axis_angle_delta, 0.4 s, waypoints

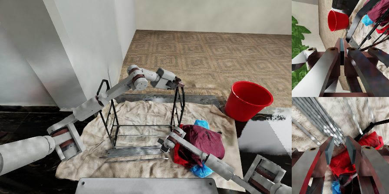R 544 -123 130, 41 -5 -91, 76 -54 37, 25. L 671 -182 560, 40 -73 -55, -25 49 -84, 0. Base. Camera 113 1 1029, 71 0 -71, 0 -100 0

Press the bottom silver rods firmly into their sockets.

right position: 0.4 1.3 -2.4; rotation: -0.37 0.37 0.85 18.7; gripper: 2.4
left position: -0.1 0.1 -0.4; rotation: 0.92 0.38 -0.11 1.8
base: 0.0 0.0 0.0
